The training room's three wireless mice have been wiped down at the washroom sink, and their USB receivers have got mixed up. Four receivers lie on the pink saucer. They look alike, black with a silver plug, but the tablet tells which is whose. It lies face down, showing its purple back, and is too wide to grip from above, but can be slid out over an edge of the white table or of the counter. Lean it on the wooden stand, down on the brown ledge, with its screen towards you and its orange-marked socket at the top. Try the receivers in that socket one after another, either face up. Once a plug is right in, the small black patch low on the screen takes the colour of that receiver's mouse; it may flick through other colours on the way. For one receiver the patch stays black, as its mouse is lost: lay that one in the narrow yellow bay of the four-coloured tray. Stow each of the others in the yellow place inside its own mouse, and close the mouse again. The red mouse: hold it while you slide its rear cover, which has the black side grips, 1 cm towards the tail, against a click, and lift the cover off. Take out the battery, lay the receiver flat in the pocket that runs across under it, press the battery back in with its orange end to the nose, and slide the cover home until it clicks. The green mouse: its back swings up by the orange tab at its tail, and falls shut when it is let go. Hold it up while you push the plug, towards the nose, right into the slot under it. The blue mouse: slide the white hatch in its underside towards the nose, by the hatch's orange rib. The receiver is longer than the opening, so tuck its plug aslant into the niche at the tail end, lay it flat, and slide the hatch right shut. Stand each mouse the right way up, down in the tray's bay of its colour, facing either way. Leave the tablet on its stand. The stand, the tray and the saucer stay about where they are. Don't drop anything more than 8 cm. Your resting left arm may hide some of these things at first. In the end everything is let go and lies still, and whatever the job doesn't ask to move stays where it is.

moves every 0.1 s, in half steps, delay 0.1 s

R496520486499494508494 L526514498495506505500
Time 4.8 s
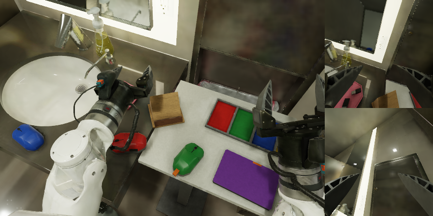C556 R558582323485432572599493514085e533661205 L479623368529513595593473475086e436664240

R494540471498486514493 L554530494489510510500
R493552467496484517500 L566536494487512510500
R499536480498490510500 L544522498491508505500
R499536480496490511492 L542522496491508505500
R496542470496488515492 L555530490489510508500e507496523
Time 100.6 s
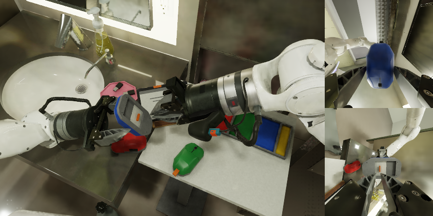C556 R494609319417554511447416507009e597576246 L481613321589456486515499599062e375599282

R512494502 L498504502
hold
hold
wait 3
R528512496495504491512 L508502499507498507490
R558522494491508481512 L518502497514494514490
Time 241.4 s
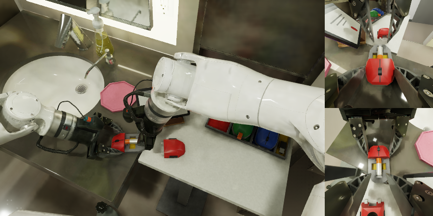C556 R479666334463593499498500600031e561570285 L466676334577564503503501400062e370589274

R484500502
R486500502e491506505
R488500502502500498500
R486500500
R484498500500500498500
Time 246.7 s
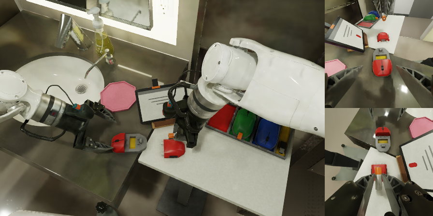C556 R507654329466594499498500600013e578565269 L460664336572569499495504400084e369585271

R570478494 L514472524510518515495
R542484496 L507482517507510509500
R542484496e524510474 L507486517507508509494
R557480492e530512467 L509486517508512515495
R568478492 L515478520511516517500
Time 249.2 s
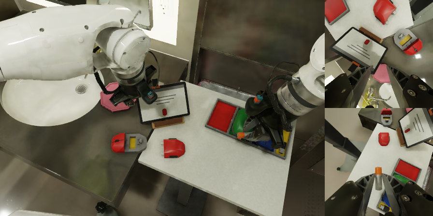C556 R551640323466594499497500600013e591562247 L480647358500597526426517435036e415555297

L522488529524518523500
L522490527524518523500
Re490478499 L522490529524518523500
Re488476500 L524492527523520521500
L522494525523520521500
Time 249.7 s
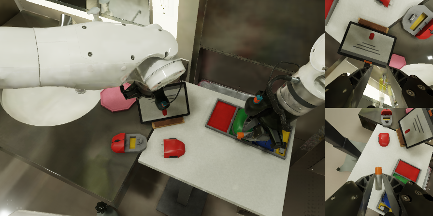C556 R551640323466594499497500600013e591561247 L486644365487587547413512453035e429552296

L512498514514512512500
L512500512512512510500
L511498519514514512500
Re490480499 L514502512512516512500
Re488480500 L505500509507508507500
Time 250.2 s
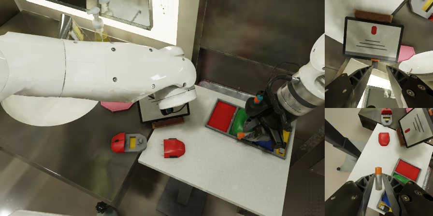C556 R551641323466594499497500600013e590560247 L490644370484578560406506467035e437551296

L505500507507506505500
L507500509509508507500
L507502509509510509500
L507502509507510509500
Re490482499 L507500509507510507500
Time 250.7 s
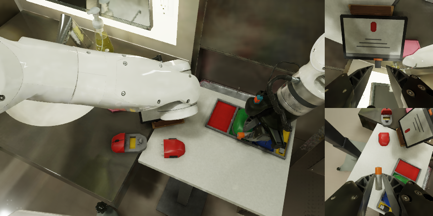C556 R551640323466594499497500600013e589557247 L492645372484572567403502475035e440551295

Re488482500 L505500507505506503500
hold
hold
hold
hold
hold
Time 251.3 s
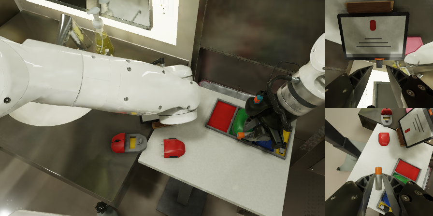C556 R551640323466594499497500600013e587556248 L492645373484571569402500478035e442551295

hold
hold
hold
L499506508
L498512512
L496516511
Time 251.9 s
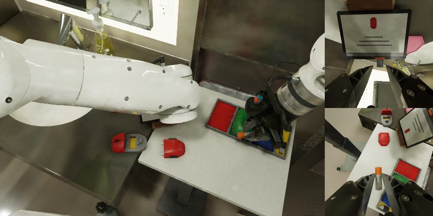C556 R551640323466594499497500600013e587555248 L492645374485570570402500478035e442551295

L498514510
L498512510
L499510506
L499510506
L499512506
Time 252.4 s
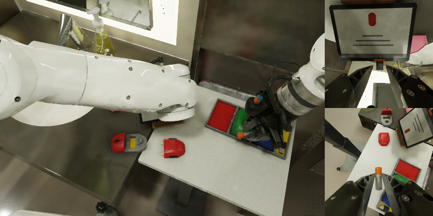C556 R551640323466594499497500600014e587555248 L492648377485570570402500478035e442553296

L499510504
L500506500
L500502498500502502465
L500502498500502502465
L500502498498500500480
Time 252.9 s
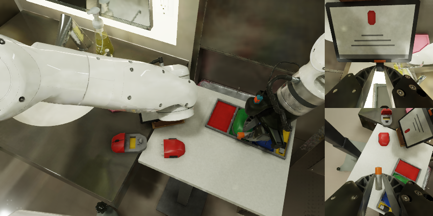C556 R551640323466594499497500600014e587555248 L492649378484570570402500478019e443554297

L500502498500500500485
L500502498500500500485
L500502498500500500485
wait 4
L500498498507500503490
L500496498515500504490
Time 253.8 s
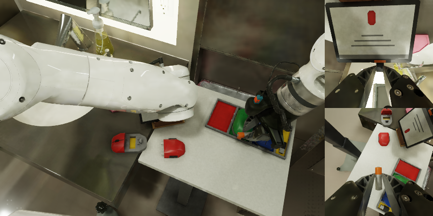C556 R551640323466594499497500600014e587555248 L492649377484569571402500478017e443554297

L499492504512500502490
L497490508506500501490
L495478521
L492468529
L494470527
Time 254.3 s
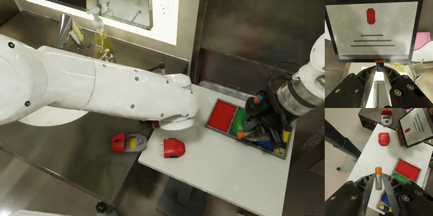C556 R551640323466594499497500600014e587555248 L491648378483565574402499479017e445554296

L498482514
L499490508
L499490508
L499490508
L499490508
L499492506
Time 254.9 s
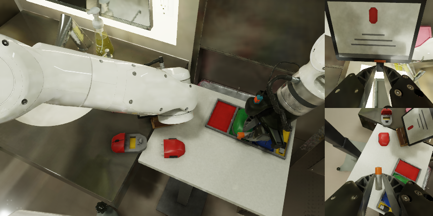C556 R551640323466594499497500600014e587555248 L491646380483564575402500478017e444553296

L501496504
L501498504
hold
hold
hold
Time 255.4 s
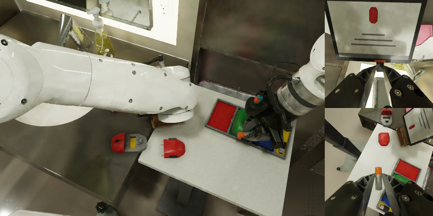C556 R551640323466594499497500600014e587555248 L491645381483564575402500478017e444553296

hold
L501506494
L502512488
L504516485
L504518485
L502514488
L502514486
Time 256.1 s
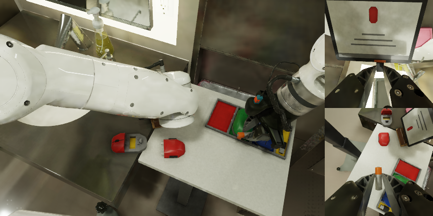C556 R551640323466594499497500600014e587555248 L491646379483563576403501478017e445553296

L502514486
L502514486
L502508490
L501506494
L501506494
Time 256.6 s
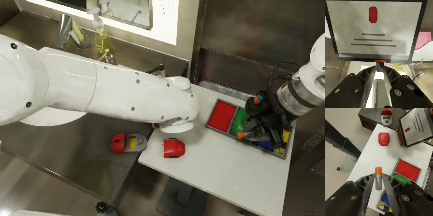C556 R551640323466594499497500600014e587555248 L491648378483563576403501478017e445554296

L501506494
L503506493
L501506496
L501504496
L502502498
L502500498502502502490
L502500498504500501490
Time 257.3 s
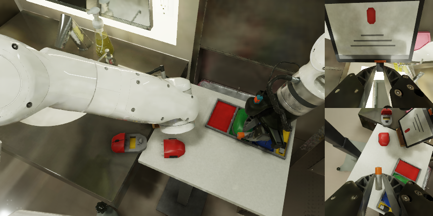C556 R551640323466594499497500600014e587555248 L491649377483563576402500478017e445554296

L501494504506500501490
L497490508
L495480519
L492468529
L494472525
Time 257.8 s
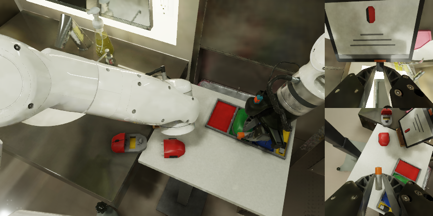C556 R551640323466594499497500600014e587555248 L491647378483562576402499479017e446554296

L496484513
L497494505
L497494505
L497494505
L497494505
L499496504
hold
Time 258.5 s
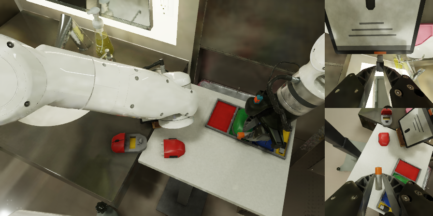C556 R551640323466594499497500600014e587555248 L491645381483561577402500478017e444553296

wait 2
L496486503486500498490
L492474501471500496490
L485474480467498499490
L483492450464498503490
L482504436464500505490
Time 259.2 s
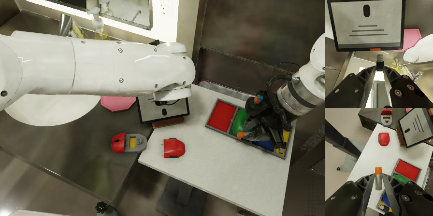C556 R551640323466594499497500600014e587555248 L488642377482576563402495479017e439551295

L480506436464500505490
L480516434464502505490
L481520438464502503490
L488514461478500501490
L489518465480500501490
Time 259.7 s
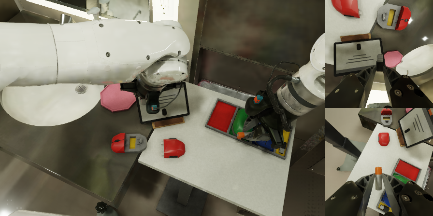C556 R551640323466594499497500600014e587555248 L483645361479591537403484483017e435550295

L484530446470502502490
L486526460478500501490e504500499
L488528461478500501490e508498499
L483534452472502504490
L484532460478502501490
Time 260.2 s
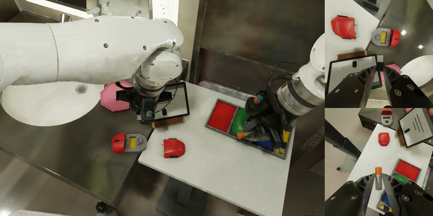C556 R551640323466594499497500600014e587555248 L479652349477596516403479488017e434551296

L486532462480502501490
L486534460478502501490e509506505
L488534461478500501490e514504502
L488524475484500500490
L492524485490500499490
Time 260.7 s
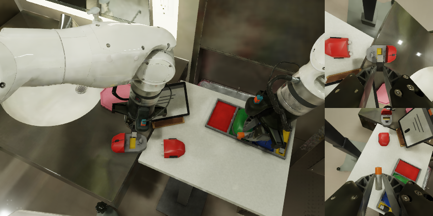C556 R551640323466594499497500600014e587555248 L476660340477597498403477494017e436554298

L497524490
L499520492e516496498
L499518494496500501490e519494495
L495514495
L497514496
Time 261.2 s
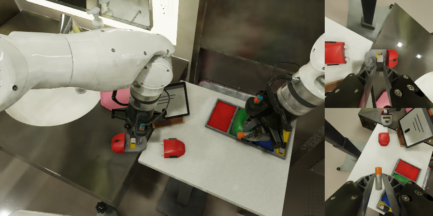C556 R551640323466594499497500600014e587555248 L475665338476597494403476494017e438555298

L499516494
L499516494496500501490
L499510496
L500504498e508496497
Le507492495
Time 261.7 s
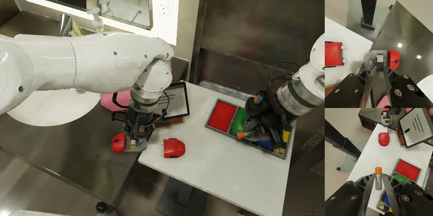C556 R551640323466594499497500600014e587555248 L475667337476597493403476495017e438556299

hold
hold
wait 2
L500506498
L498512500502502502490
L494516501
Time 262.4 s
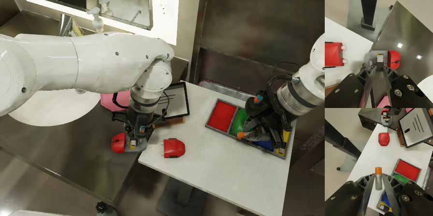C556 R551640323466594499497500600014e587555248 L475668337476597493403476495017e439556299

L495518497502500502490
L496512499
L495508497
L498508498
L498510498
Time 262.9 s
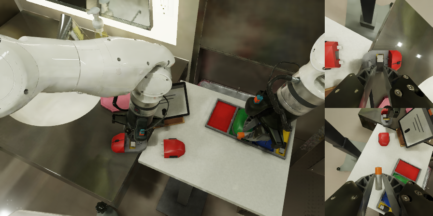C556 R551640323466594499497500600014e587555248 L475670337476597495403475495017e440556299

L498510500
L498506502
L500504502
L503502504
L503502504
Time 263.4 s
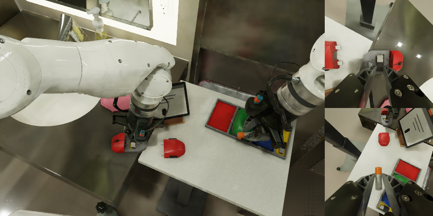C556 R551640323466594499497500600014e587555248 L475672337476597495403475495017e440557299

L500504500503502495490
L498504498509502491490
L495502497512502488490
L495502495512504486490
L495502495505502493514
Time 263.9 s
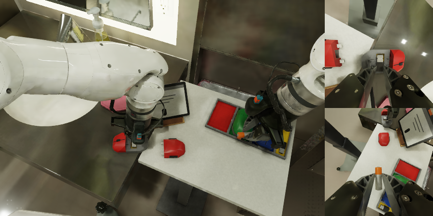C556 R551640323466594499497500600014e587555248 L475672338483599502402483495017e436554298

L495502495500500500505
hold
hold
hold
hold
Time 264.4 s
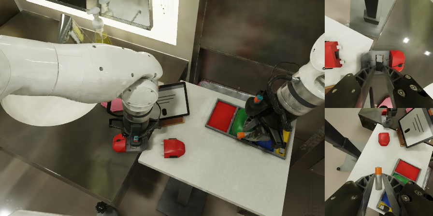C556 R551640323466594499497500600014e587555248 L475672338485599503401485495022e433552297

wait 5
L500486500
L500472500
L502478502
L502492502
hold
hold
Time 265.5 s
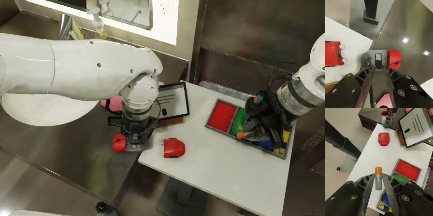C556 R551640323466594499497500600014e587555248 L474669337484599503401485495022e433551296

hold
L500498500500500498492
L498500500500500498492
L498502500502500500491
L496504501500500500494
L496504501500500500489
L496504503500500500492
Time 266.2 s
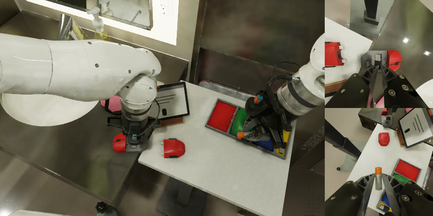C556 R551640323466594499497500600014e587555248 L474670337485599503401485495004e432551296

L498506500
L498510500
L498510502
L498510502
L500510502
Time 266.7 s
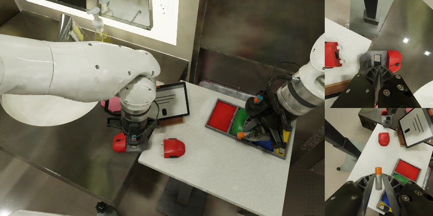C556 R551640323466594499497500600014e587555248 L474671337485599503401485495000e432552296

L500510500
L500510500
L500512500
L500510500
L498504502
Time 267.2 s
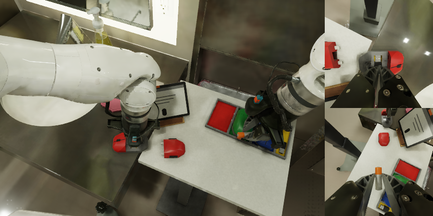C556 R551640323466594499497500600014e587555248 L474673337485599503401485495000e432552297

hold
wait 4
L504470499502498498514
L508440497501494496506
L506454499501496496500
L500478498501486490505
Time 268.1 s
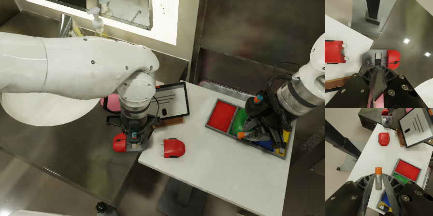C556 R551640323466594499497500600014e587555248 L475667338487599504401487492005e430550295

L493486495501474482509
Re490486499 L490482499503468477515
Re490484499 L489484496501470478511
R475506508 L491486495499474482515
R443514514498498500490 L493488495498478484511
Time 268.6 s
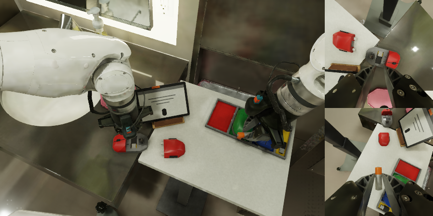C556 R550641324466594500498499600014e586554249 L473663337503600504405504469023e418547291

R431520510 L495490497498480484506e452508491
R433522510 L493490497498480484511e450510489
R433522510 L497490494498480484510
R433520510496498503490 L495490497498480486505
R435520510 L493490497496480486511
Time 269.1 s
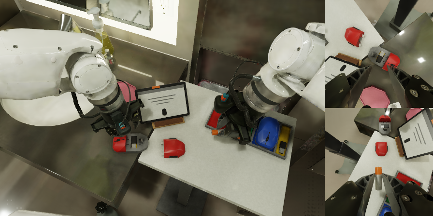C556 R533645327466594498496500600014e580552257 L472660337516599504414516451041e406549288

R435522512 L493492495494480485510
R435522510 L495492497496480484505
R432522508e479512535 L495494497496480484511
R432522508e477514536 L493494495494480485510
R432522508 L492494497494480485506
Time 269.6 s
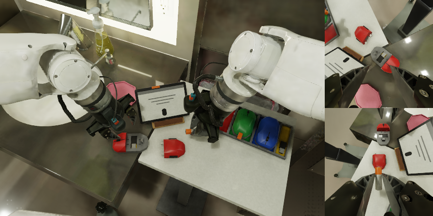C556 R516649330465594498496501600014e574553266 L470658337529596504428524435057e397551285

R432522508 L493494497494480485511
R432524508 L493496497492480485510
R434524508 L493498497492482485505e462528487
R436522507 L493498497492482485510e461530485
R434522508e470520533 L493500493489482483510
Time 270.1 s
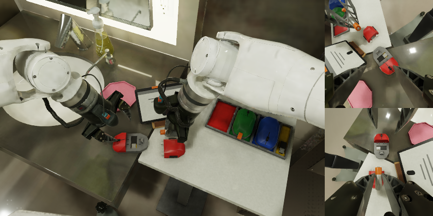C556 R499654333465594497496501600014e566556274 L468657337541591504444529422072e387557281

R434524508502500500490e472522532 L493502495490482485505
R432524506 L491504495490482485506
R432524502 L493504495489482483506
R434524504500502500490 L491504495488482486500
R448534504 L489506496486482484500
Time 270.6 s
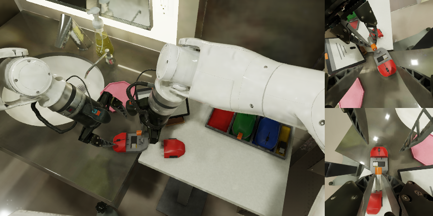C556 R481659335465593499496500600014e557560282 L466658336553585504462528412084e379563277

R464540503 L488506498485480482500
R478536501 L488506498488484486500
R490518499 L487506496486484484500
R498506498e502506502 L483510496481478481500
Re504504501 L479512497481478481500
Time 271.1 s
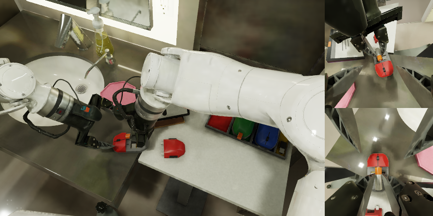C556 R474665335464593499496500600013e552564286 L463659335565576503482520404085e373570273

R500506498 L481510497483482482500e477538481
R502506498 L486508498486486486500
R502504500 L494502499493494493500
L494500499495494493500
L494502499490492489500
